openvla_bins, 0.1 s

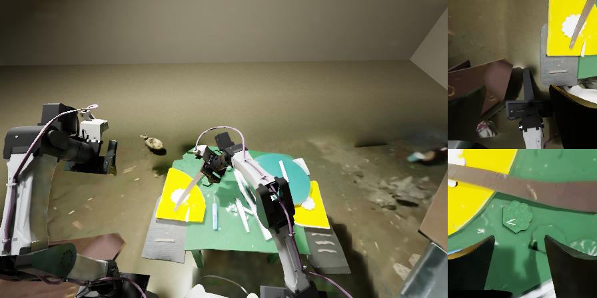R -54 118 961, -61 37 70, 27 -73 63, 68. L -390 66 664, 4 20 98, 99 10 -6, 87. Camera 884, 1 -64 -77

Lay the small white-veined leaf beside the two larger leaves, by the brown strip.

128 128 129 128 128 128 199 128 128 128 128 128 128 255
